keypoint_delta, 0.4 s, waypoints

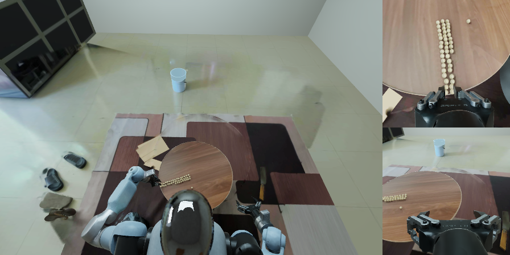R 341 1109 314, -18 60 78, 98 3 20, 104. L -231 1310 483, 40 91 13, 23 4 -97, 21. Camera 1356, 1 78 62, 100 -1 0

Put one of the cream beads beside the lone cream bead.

L520509512481505479493508472
